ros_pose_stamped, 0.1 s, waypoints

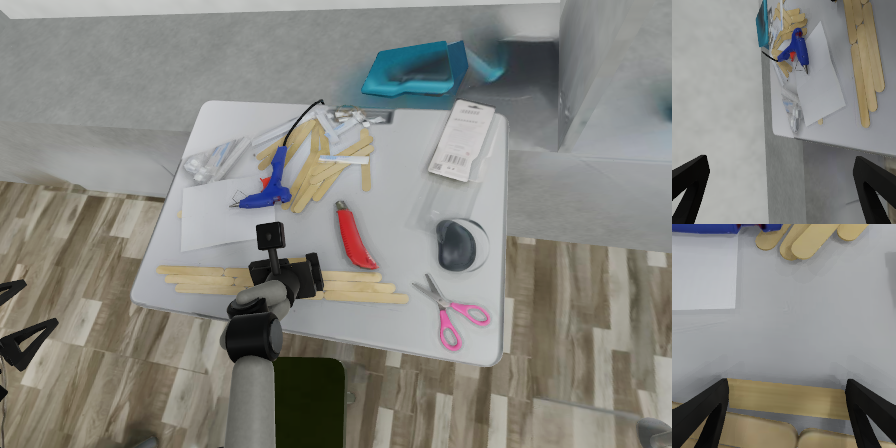R 634 -75 13, 66 18 -73, 26 -96 0, 75. L 455 225 222, 78 -47 -41, -43 6 -90, 89. Camera 436 -351 729, 35 26 -90, 19 -96 -20
right_pose: {position: {x: 0.6337, y: -0.0754, z: 0.0128}, orientation: {x: -0.921, y: -0.124, z: -0.367, w: 0.049}}
right_gripper: {position: 0.0752}
left_pose: {position: {x: 0.4546, y: 0.2253, z: 0.2220}, orientation: {x: -0.474, y: 0.692, z: -0.496, w: 0.224}}
left_gripper: {position: 0.0894}

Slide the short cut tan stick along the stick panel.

right_pose: {position: {x: 0.6411, y: -0.0680, z: 0.0275}, orientation: {x: -0.925, y: -0.096, z: -0.365, w: 0.036}}
right_gripper: {position: 0.0719}
left_pose: {position: {x: 0.4548, y: 0.2256, z: 0.2217}, orientation: {x: -0.473, y: 0.693, z: -0.495, w: 0.224}}
